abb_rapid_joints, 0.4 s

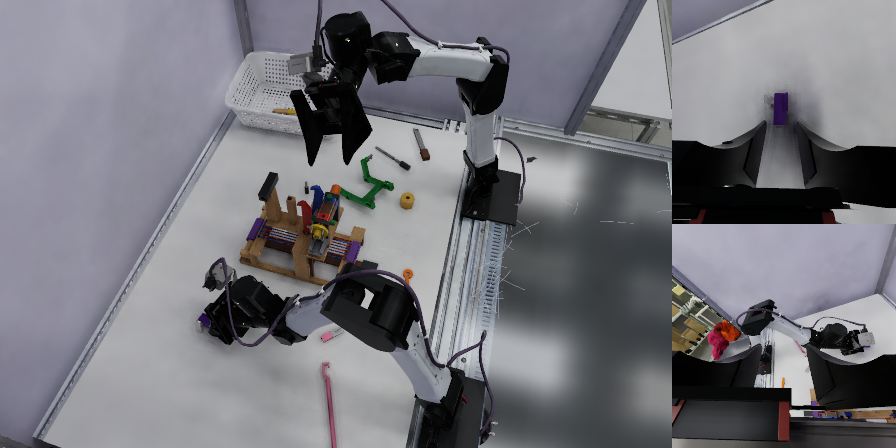R joints 34 105 123 -28 -54 15, 304 71 449, 3 100 -8, 92 -6 -38, 64. L joints -8 119 60 29 -6 14, 516 254 24, 87 -3 -49, -17 -96 -24, 42. Camera 126 621 1074, 16 -55 -82, -96 -28 -1
T_ROB_R: MoveAbsJ [34.0,105.0,122.9,-27.7,-53.9,14.6], vmax, fine, tool0;
T_ROB_R: g_MoveTo 63.5;
T_ROB_L: MoveAbsJ [-8.4,119.1,60.0,29.0,-5.9,13.7], vmax, fine, tool0;
T_ROB_L: g_MoveTo 42.2;

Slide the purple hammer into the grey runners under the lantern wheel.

T_ROB_R: g_MoveTo 63.8;
T_ROB_L: MoveAbsJ [-8.3,119.7,60.8,29.3,-6.0,13.3], vmax, fine, tool0;
T_ROB_L: g_MoveTo 41.3;
